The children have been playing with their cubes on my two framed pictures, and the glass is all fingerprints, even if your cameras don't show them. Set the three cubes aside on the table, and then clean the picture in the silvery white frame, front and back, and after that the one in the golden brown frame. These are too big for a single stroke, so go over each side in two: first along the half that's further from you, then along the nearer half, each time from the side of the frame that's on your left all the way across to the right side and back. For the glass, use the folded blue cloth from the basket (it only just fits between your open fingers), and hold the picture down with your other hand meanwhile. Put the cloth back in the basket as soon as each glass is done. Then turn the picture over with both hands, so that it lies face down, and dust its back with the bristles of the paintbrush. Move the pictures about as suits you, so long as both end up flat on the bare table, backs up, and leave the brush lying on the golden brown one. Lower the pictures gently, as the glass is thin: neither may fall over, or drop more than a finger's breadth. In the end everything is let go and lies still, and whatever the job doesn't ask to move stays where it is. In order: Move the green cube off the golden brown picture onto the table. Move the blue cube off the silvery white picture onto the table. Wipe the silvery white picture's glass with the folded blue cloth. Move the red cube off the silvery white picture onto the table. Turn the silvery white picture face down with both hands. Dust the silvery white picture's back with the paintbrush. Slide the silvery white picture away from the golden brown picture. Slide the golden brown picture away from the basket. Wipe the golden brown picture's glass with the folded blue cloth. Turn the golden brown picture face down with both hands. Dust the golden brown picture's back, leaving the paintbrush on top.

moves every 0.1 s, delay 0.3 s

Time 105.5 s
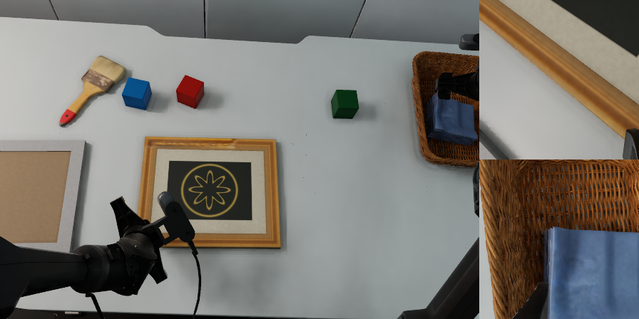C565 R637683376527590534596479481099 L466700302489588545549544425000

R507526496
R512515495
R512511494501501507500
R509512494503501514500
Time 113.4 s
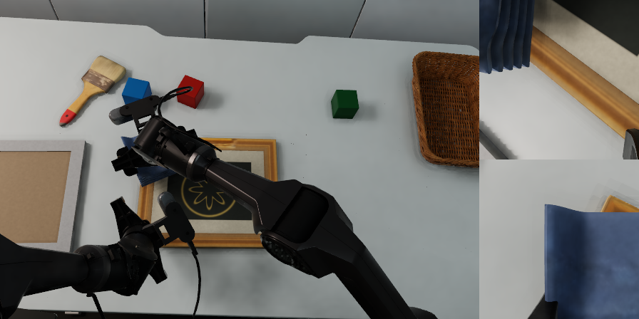C565 R468697343484593533590500544087 L466702302488588545549545425000

L502510501
R500507501 L501508500
R499514501 L500507500
R499520501 L500507500
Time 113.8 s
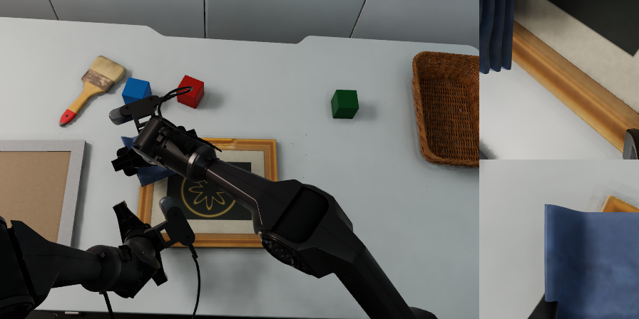C565 R468697343484593534590500544087 L466706302488588545548545425000

R500524500 L500506500
R502524500 L500505500
R502522500 L500505500
R514516501 L499506499
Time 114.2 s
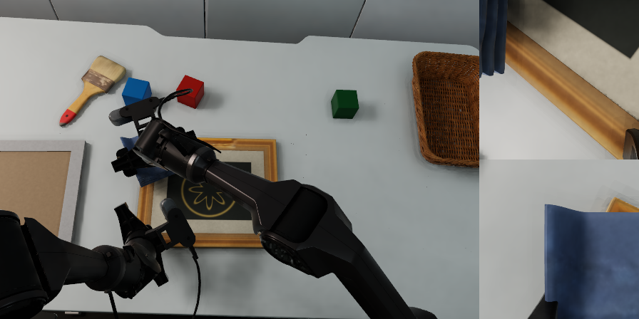C565 R468699344483592534590501544087 L466708302488588546549545425000

R525512501 L499507499
R549512501 L499507498
R567513503498501498490 L498507498
R579512505498502497490 L498507497
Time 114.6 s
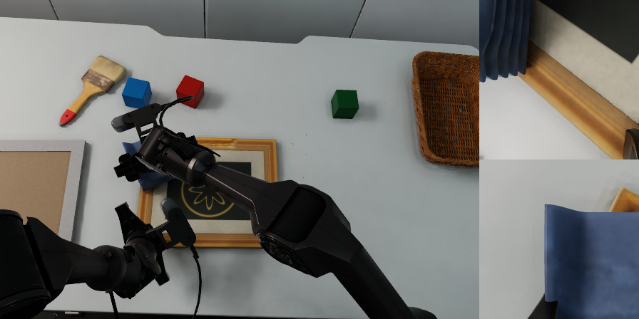C565 R468703343482592534589501545087 L467708303489588547549545426000

R582511506499502497490 L498507497
R582512503499501497490 L498507497
R581511502 L498507497
R578510501 L498507497
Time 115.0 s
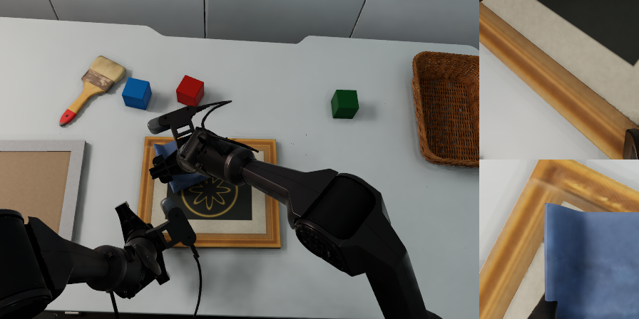C565 R487703343482592534589501545088 L467708303489588547549546426000

R576510500498500498490 L498507496
R560510499497501498490 L498507497
R544509498497500498490 L498507497
R514510496497501498490 L498507496
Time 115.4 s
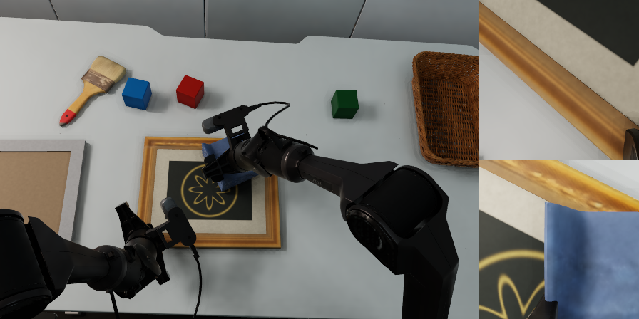C565 R515703344482592536589500545087 L467708303489588547549546426000

R489511495497500499490 L498507496
R462510494497500499490 L498507496
R441509494497500499490 L498507497
R430510492497501498490 L498507497
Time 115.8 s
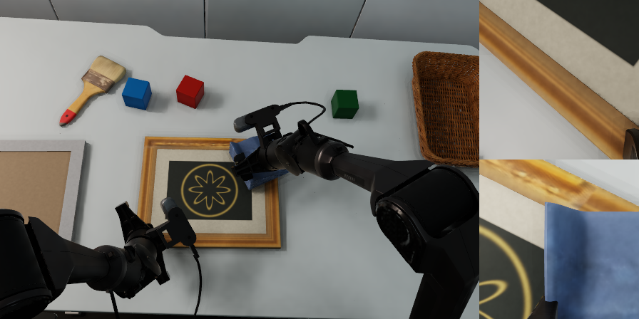C565 R523703345482592536590500544087 L467708303489587547549546426000

R428510492497501498490 L498507497
R430510493496502498490 L498507496
R432509494496502497490 L498507496
R434509493496502497490 L498507497
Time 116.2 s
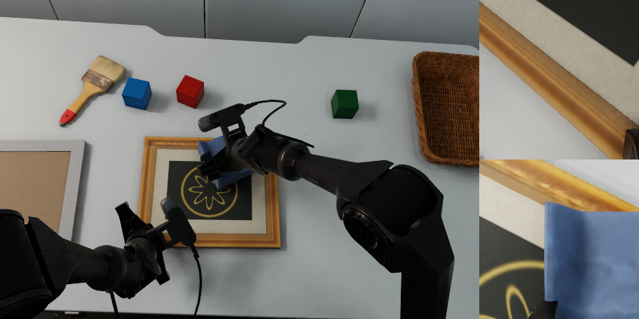C565 R504703345481591536589501546087 L467708303489587547549546426000

R436509492496502497490 L498507497
R452510492496502498490 L498507496
R468510492496502498490 L498507496
R487503493496502497490 L498507497
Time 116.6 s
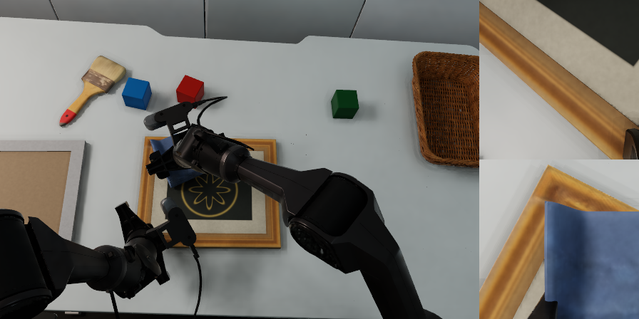C565 R476703345481591536589500546088 L467708303489587547549546426000

R498495495496502497490 L498507497
R503489495496502498490 L498499496
R502483496 L498492496
R506483497 L493483497
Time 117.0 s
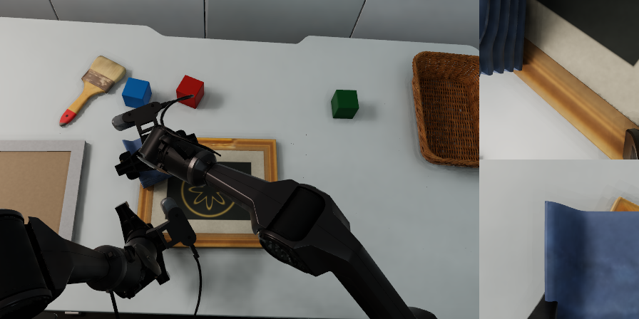C565 R468703344483592535589499545088 L467708303489587547549546426000

R510483498 L489474499
R523490496 L477480503499499499500
R536499495 L465489507498499499500
R545504491499502499490 L455496519496499499500
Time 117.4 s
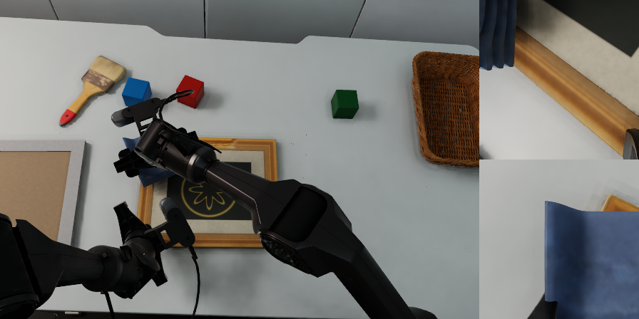C565 R469697344483592535590500544088 L466704302489588545548545424000

R550504489500503500490 L454498529494500497500
R546503480500505500490 L462498540492502497500
R529501486501504501490 L476497536494503496500
R524501480500505501490 L485496539494502496500
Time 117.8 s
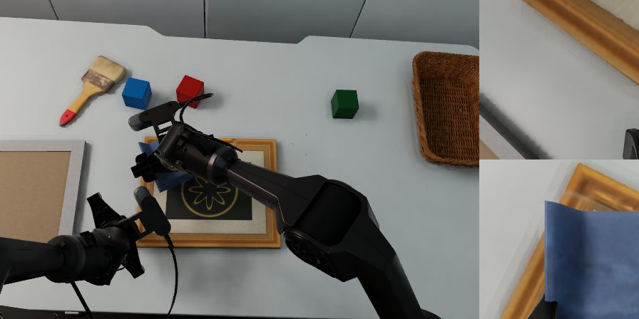C565 R480697340485593533590499544088 L453702305487590541551542425000

R514500487500503501490 L490497536495501495500
R508501475500505501490 L494498549492501495500
R502501482500503500490 L499498542493501495500
R499502471500505500490 L501498556490501495500
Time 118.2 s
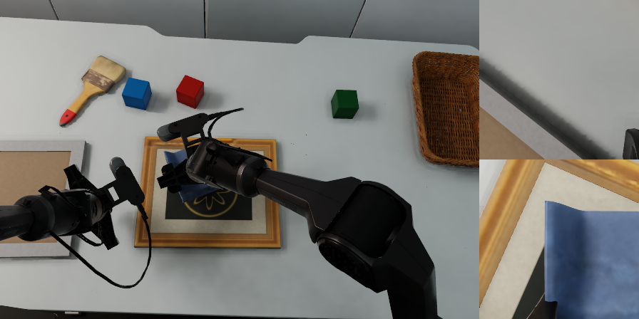C565 R492697333486593534592500539088 L442702318489594532550533420000

R488502467500505500490 L511498562487500496500
R477503460499507500490 L523498569485499496500
R464502464499506500490 L537497558487499496500
R458503471499506498490 L545497546488499496500
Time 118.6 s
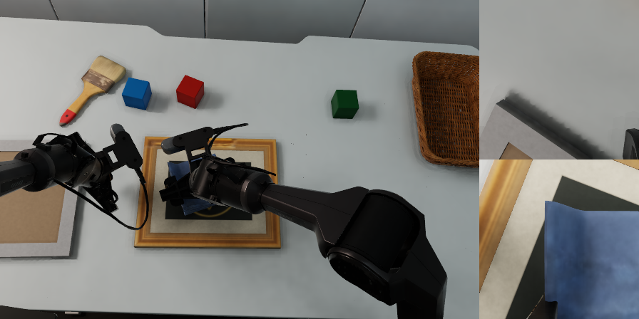C565 R491697325487593535594500535088 L443702336494597522550522416000

R459503481499505498490 L547498529491500497500
R462504488499504497490 L546497518494500498500
R473504493499503497490 L536497508497499498500
R482505495499503497490 L526497504498498499500
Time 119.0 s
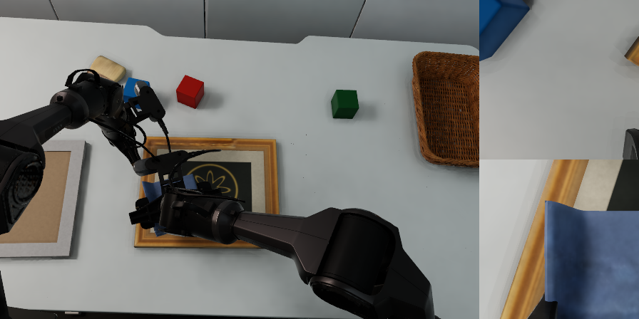C565 R479696315486592536595502531088 L453703353497599511551511415000

R492506496498502497490 L514497503
R499506498498502497490 L507496503
R502506498498502497490 L503496503
R503505498498502498490 L502496503
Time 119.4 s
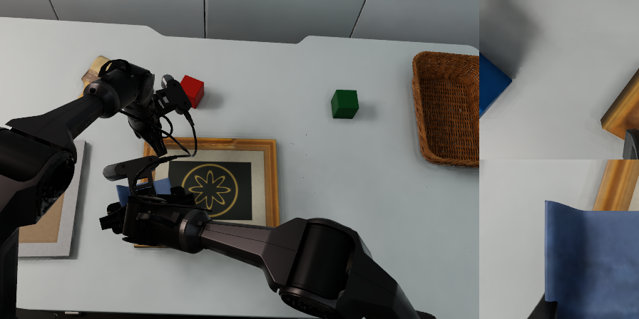C565 R468696314487592537595501530088 L465703355497600506550507414000

R503505498 L502496503
R503505498 L502496503
R503504499 L502497502
R502503499 L501498501
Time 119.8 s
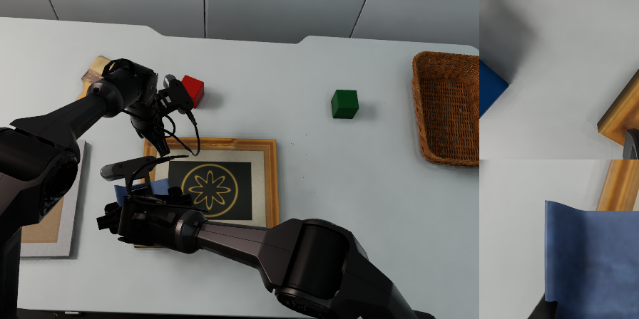C565 R468696314488592537596501529087 L465703355497600506550507414000

hold
hold
hold
hold
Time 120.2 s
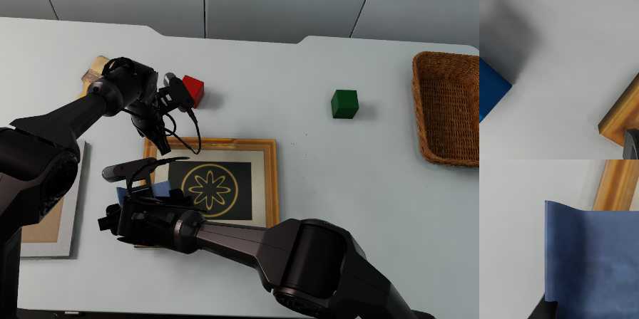C565 R468697313489593536596500528087 L465702356497600506551507414000

L500504500
L500509501
L500514501
L500517500
R500507501 L500516501
R500514501 L500514501
R500519501 L500513500
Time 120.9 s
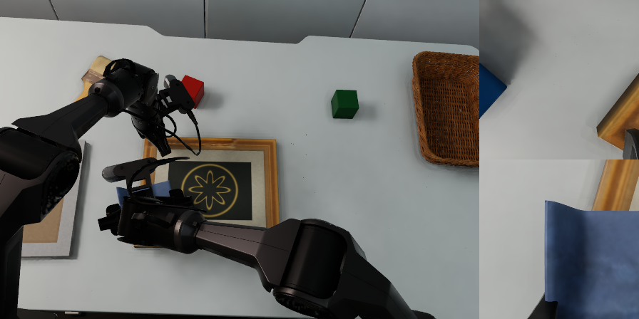C565 R468697313489593536596500528087 L465704355497600505551506414000

R500521501 L499513500
R500519501 L499512499
R501516502 L499512499
R513511503 L499510499
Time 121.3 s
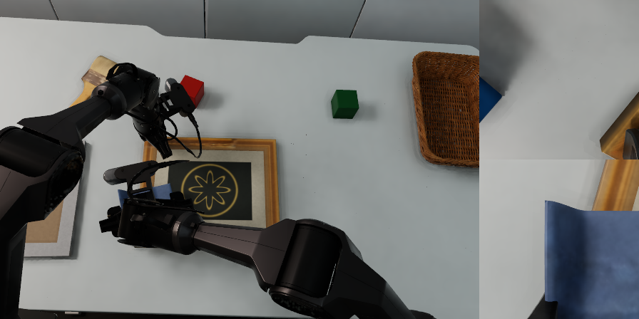C565 R468701313490593535596500527087 L466708356497600505552506414000

R525512502 L499509499
R549512501 L499509499
R568512501 L499509499
R581513502499502497490 L499509499
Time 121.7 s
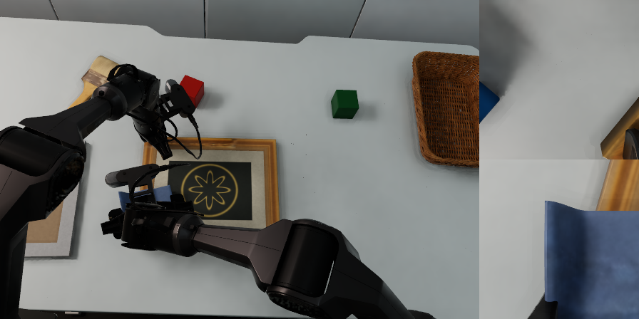C565 R469703313488592536596501529087 L466708356497600505552506414000

R583512503499502497490 L499509499
R582511501 L499509499
R582511500 L499509499
R580510499 L499509499
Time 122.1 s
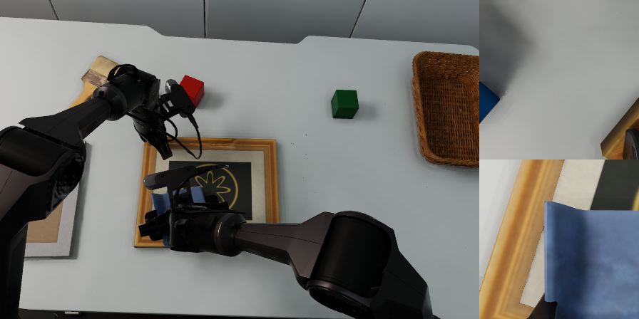C565 R488703313488592537596501529087 L466708356497600505552506415000

R578510498 L499509499
R562509497 L499509499
R547509496 L499509499
R515510494 L499509499
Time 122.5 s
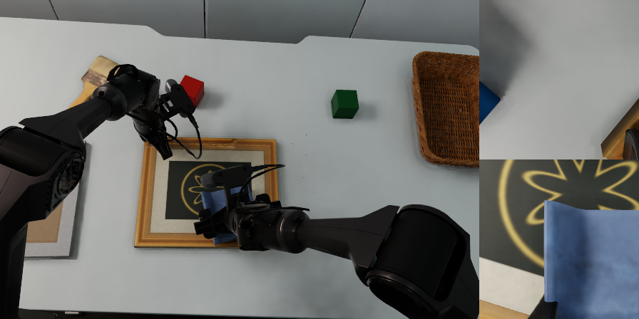C565 R512703314488592537596501529087 L466708356497600506552506415000

R493510493498500498490 L499509498
R466509493498500498490 L499509498
R444509492497500499490 L499508498
R431508491497500499490 L499508498
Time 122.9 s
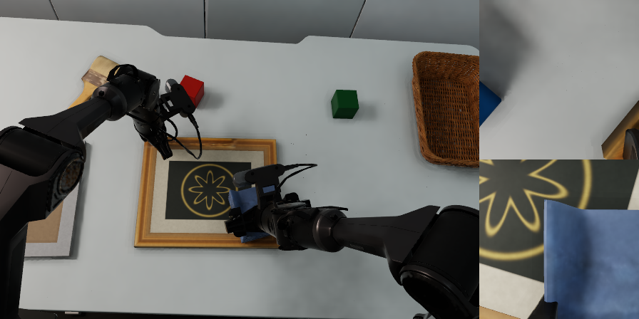C565 R523703315488592538596501529087 L466708356498600506552506415000

R429508490497499499490 L499509498
R429508490497499498490 L499509498
R430508490497499498490 L499509498
R432508490497499498490 L499508498
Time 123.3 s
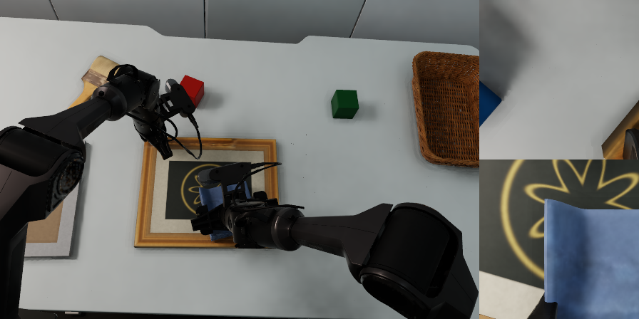C565 R501703316489592539596500527087 L466708356498600506552506415000

R435508491 L499508498
R451508492 L499509498
R466509492 L499509498
R485499493 L499508498
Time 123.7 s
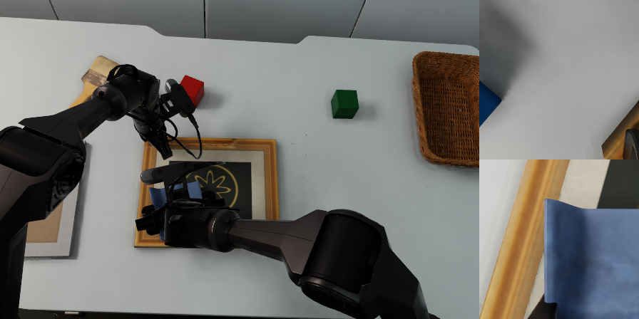C565 R480704315489592538596500527087 L466708356498600506552506415000

R495489494 L499508498
R511477497 L499508498
R522465503 L499509498
R545462515500501499490 L499509498
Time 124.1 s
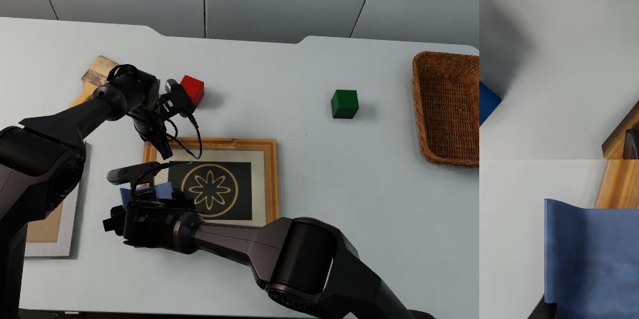C565 R468703314489592537596500527088 L466708356498600506552506415000

R565466525500503499490 L499509498
R580475538499506498490 L499508498
R583480544499506498490 L499508498
R579484548499506499490 L499509498
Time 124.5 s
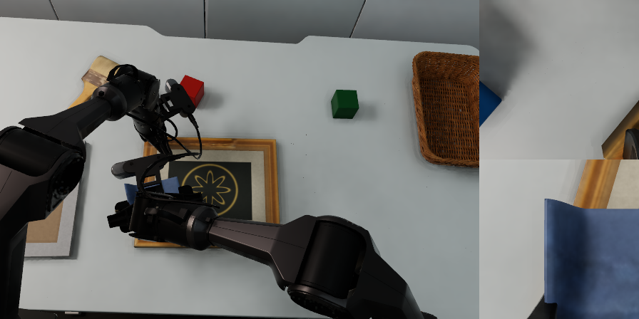C565 R476693315490593536596500528088 L466708356498600506552506415000

R577487550499507499490 L499509498
R577490551498507499490 L499508498
R577492551498507500490 L499508498
R578493550498507500490 L499509498
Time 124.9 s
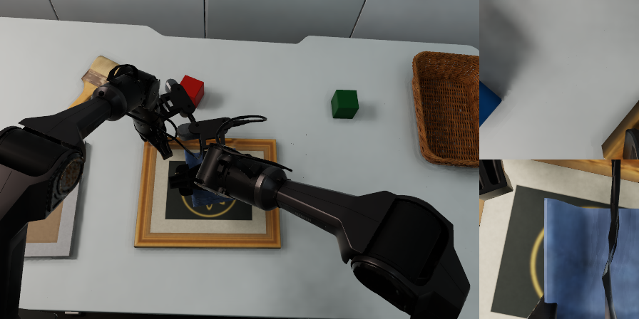C565 R503686330497594534598497518088 L466708356498600506552506415000

R578493549499508500490 L499508498
R579492548500508501490 L499508498
R580492547500507501490 L499508498
R584495542500507500490 L499509498
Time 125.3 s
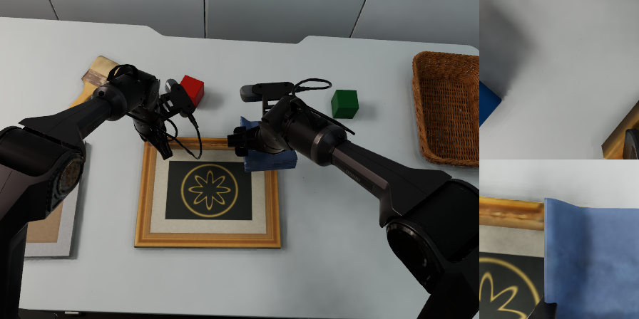C565 R530684346501595530600496508088 L466708356498600506552506415000

R585498537499506500490 L499509498
R587499532500506500490 L499508498
R589500528500506501490 L499508498
R590501523501506501490 L499509498
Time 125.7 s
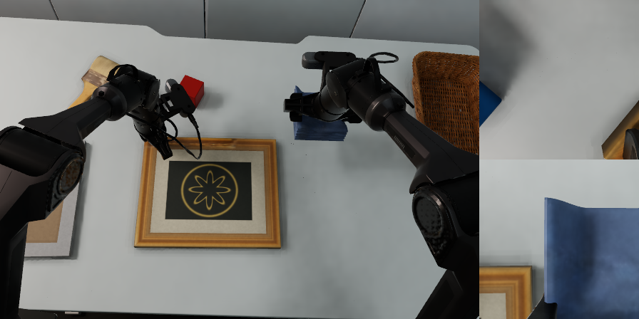C565 R560682364503595530600498497088 L466708356498600506552506415000

R591501520502505501490 L499509498
R591502514502504500490 L499508498
R592503510503504500490 L499508498
R592505504503504500490 L499508498
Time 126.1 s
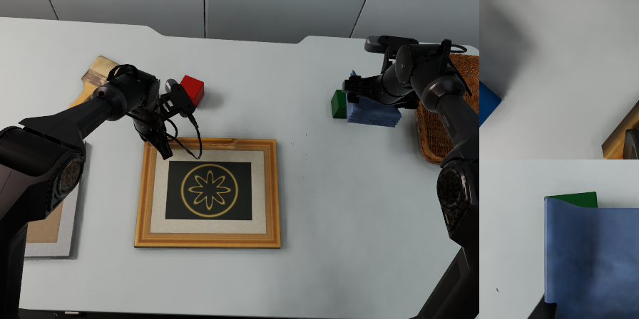C565 R587682371504595530599499489088 L466708356498600506552506415000

R591507500504504499490 L499509498
R579511496504503499490 L499509498
R569514495504502499490 L499509498
R545525497503501499490 L499508498
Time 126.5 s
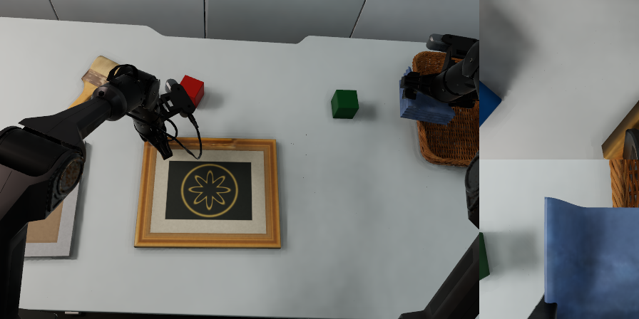C565 R617684374506594533599500483088 L466708356498600506552506415000

R527535501503500499490 L499508498
R513540504 L499509498
R504542504 L499509498
R502533503 L499508498
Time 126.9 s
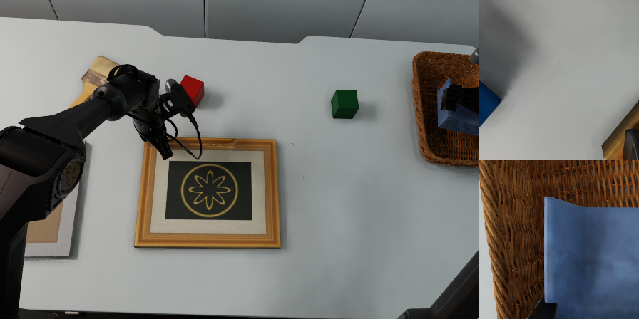C565 R640692372507594534598500479088 L466708356498600506552506415000

R501523502 L499509498
R502511503 L499509498
R502504503 L499508498
R501502502 L499508498
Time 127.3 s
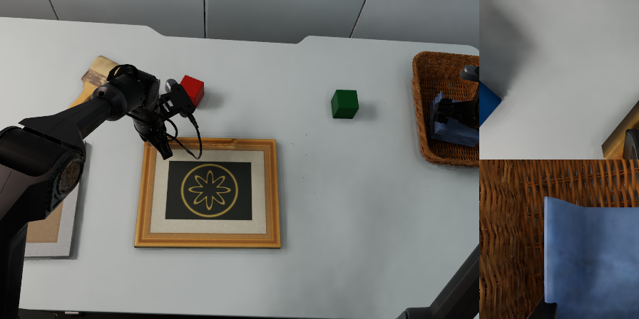C565 R640703372506594535598501480088 L466708356498600506552506415000

R501501501 L499509498
L499509498
L499509498
L499508498
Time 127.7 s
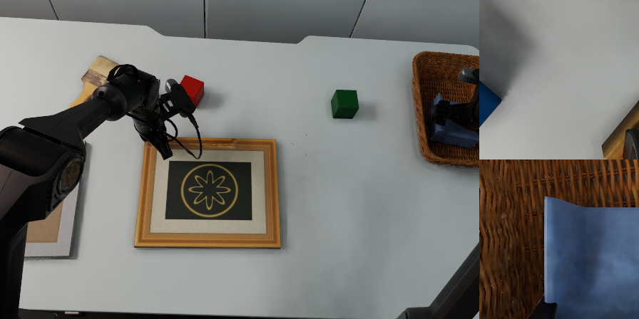C565 R640704372507593535598500480088 L466708356498600506552506415000

L499508498
L499508498
L499508498
L499509498
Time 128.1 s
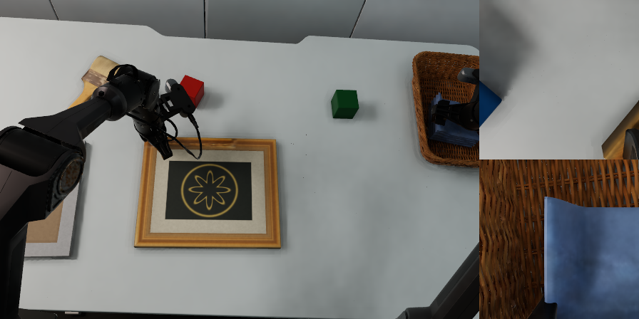C565 R640705373507593537598500480088 L466708356498600506552506415000

L499509498
L499508498
R500501499499500500514 L499500498500500500540
R499501499499500500513 L499491498500500500540
R499492499500500500511 L498479491498500499540
R500484499 L497467484495500499540
R499464499 L496465461490499495540
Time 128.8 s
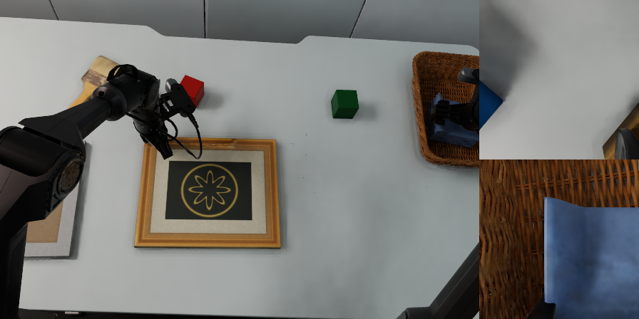C565 R640705373507593537598500480094 L466708357498600507552507415020

R498448499 L494468441485498491540
R485446500499497501500 L494479419481497487525
R472453500498494501500 L494486408479495485510
R445470497495488504500 L497489407479494484500
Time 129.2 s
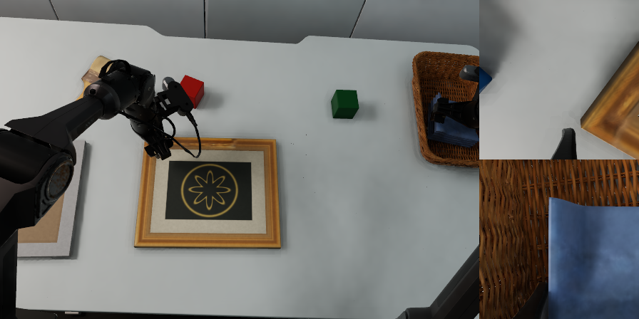C565 R639700372506593536598501480099 L466701350501600501553500416082

R424482495494483506500 L499489410481493484500
R411492489492480507500 L501488425486493486500
R406499483491478508500 L502488438490493488500
R407502476491478508500 L503489460494495491500
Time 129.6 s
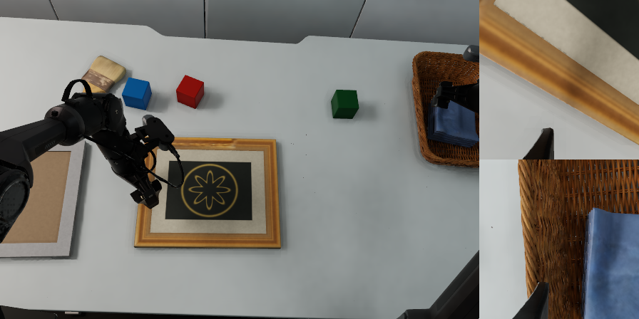C565 R626685372500594534599504490099 L463698316519595475558469425099

R408504471491478508500 L503491475497497493500
R412505464491478507500 L502492489500499496500
R414505459491478507500 L501493496
R418506452491477507500 L500494499
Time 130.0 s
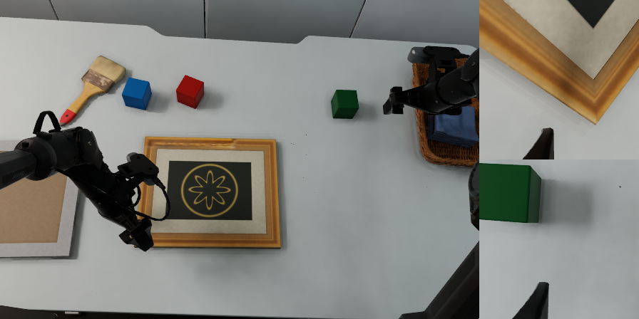C565 R599686367486596524599512510099 L463696300530590467560456433099

R421507447491477507500 L500495500
R427507440490477507500 L500496500
R431508435490477507500 L500496500
R437507430490477506500 L500497499
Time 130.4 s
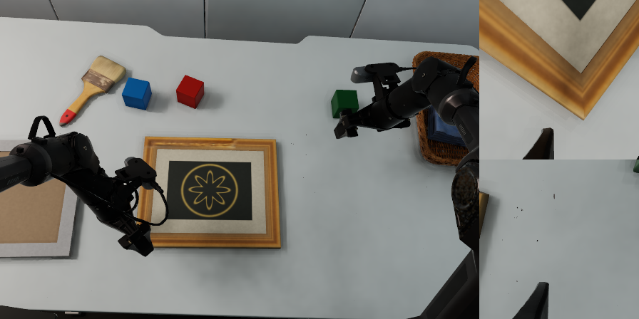C565 R571688353475596510592521532099 L464695298532589467560454434099

R441507425490477506500 L500498499
R450507424490478505500
R457507424490479505500
R468506435492482504500
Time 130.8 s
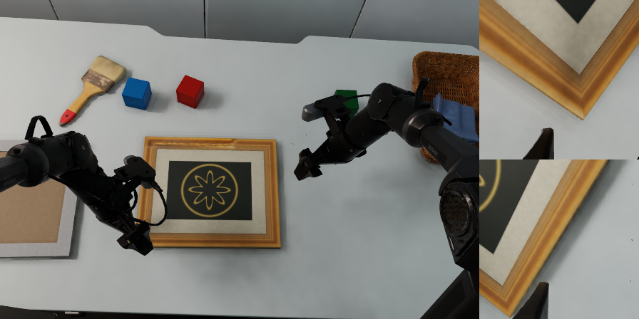C565 R547691328467594489578534553099 L464694299532589469559455433099

R476505445494485504500
R485503463496490503500
R490502475498493502500
R494500488499496501500
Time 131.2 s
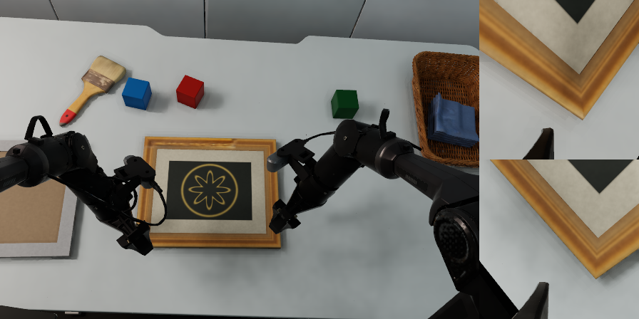C565 R535693305467590472563543564099 L464694298532589468559455433099

R496499495
R498499498
R498499499
R498499499
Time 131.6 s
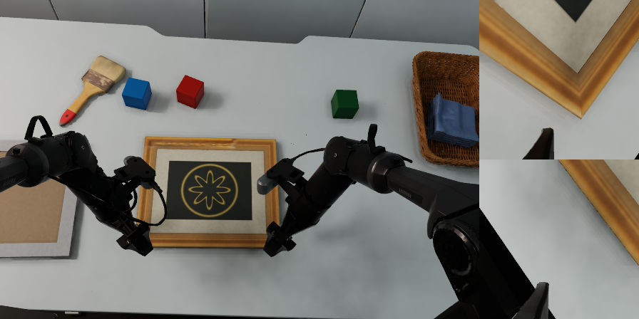C565 R533694299468589468559546566099 L464694298532589468559454433099

hold
hold
hold
hold
hold
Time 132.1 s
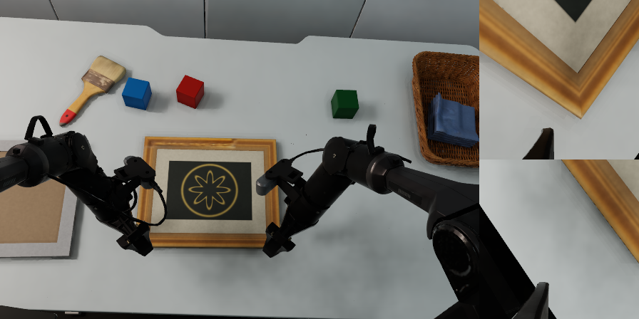C565 R532694299468589468559546567099 L464694298532589468559454433099

R500508501 L500509500
R500517501 L500517501
R500525501 L500525501
R501529500 L499530502
R501526500 L499527502
R502522500 L499523502
R502518500 L499518502
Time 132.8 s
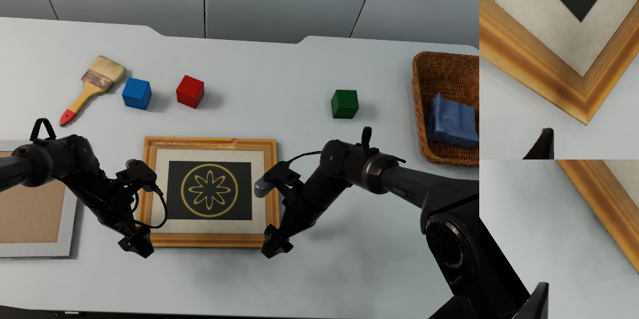C565 R532699299467589468558546568099 L464699298533588467558453433099

R502516500 L499516502
R503512500 L498512501
R503508499 L498509501
R500505499 L501506501
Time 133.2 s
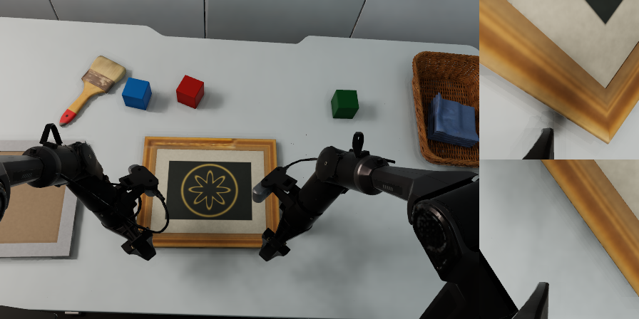C565 R532704299467589468558546568099 L464704298533589467558454433099

R497504499 L505505500
R495504499 L507505501
R493504499 L508505501
R493504501 L508505502
